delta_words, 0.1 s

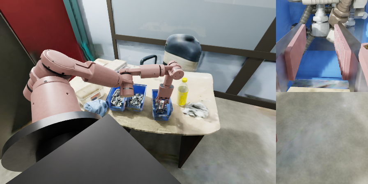R 732 714 39, 52 66 53, 72 -2 -69, 81. L 160 650 572, -7 100 1, 100 7 -7, 28. Base. Head 44 42. Camera 724, 0 67 74, 100 1 0

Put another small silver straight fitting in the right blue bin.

R right 0 tipaway 0 L right 2 up 31 near 3 tipaway 0 close 1 B500500500 E499500
